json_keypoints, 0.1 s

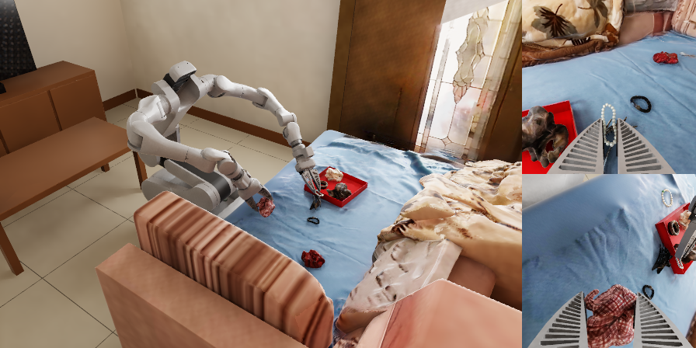R 557 -124 134, 25 48 -84, 56 64 53, 73. L 683 157 94, 70 -41 -59, -50 -87 2, 19. Camera 1319 -1300 1257, -46 69 -56, 83 55 0
{"right": {"points": [526.1, -181.1, 235.1, 530.5, -153.5, 109.4, 582.9, -94.3, 158.8]}, "left": {"points": [599.7, 206.3, 164.2, 673.5, 139.7, 94.1, 693.1, 173.7, 93.5]}}

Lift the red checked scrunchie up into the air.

{"right": {"points": [525.4, -159.9, 228.7, 543.4, -124.9, 106.9, 580.2, -65.5, 161.9]}, "left": {"points": [574.1, 239.3, 160.7, 642.6, 169.8, 88.8, 662.2, 198.2, 88.2]}}
